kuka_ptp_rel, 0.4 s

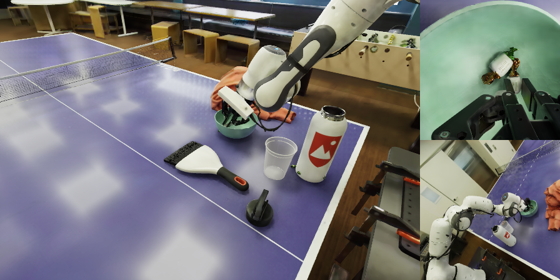R joints -19 57 10 -96 -15 175 90, 744 -91 24, 41 4 -91, 91 -4 41, 17. Camera 328 588 506, 48 -65 -58, -79 -61 2

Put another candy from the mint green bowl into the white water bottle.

PTP_REL {A1 -2.97, A2 -16.67, A3 2.25, A4 -15.61, A5 1.57, A6 -3.59, A7 -0.27}
GRIP(0.3)
